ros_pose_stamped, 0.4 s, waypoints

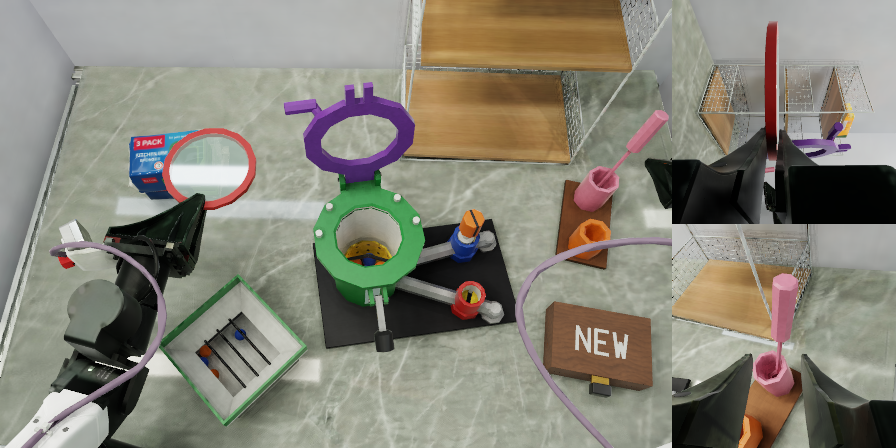R 447 -434 178, 93 33 -14, 31 -93 -17, 40. L 332 216 223, 99 -10 -1, 1 0 100, 8. Camera 6 -4 869, 43 5 -90, 5 -100 -3
right_pose: {position: {x: 0.4470, y: -0.4338, z: 0.1775}, orientation: {x: -0.751, y: -0.063, z: -0.635, w: 0.169}}
right_gripper: {position: 0.0396}
left_pose: {position: {x: 0.3322, y: 0.2164, z: 0.2233}, orientation: {x: 0.525, y: 0.478, z: 0.471, w: 0.524}}
left_gripper: {position: 0.0079}

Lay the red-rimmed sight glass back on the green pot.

right_pose: {position: {x: 0.4477, y: -0.4337, z: 0.1774}, orientation: {x: -0.753, y: -0.063, z: -0.633, w: 0.170}}
right_gripper: {position: 0.0400}
left_pose: {position: {x: 0.2979, y: 0.1723, z: 0.2026}, orientation: {x: 0.570, y: 0.474, z: 0.432, w: 0.514}}
left_gripper: {position: 0.0000}
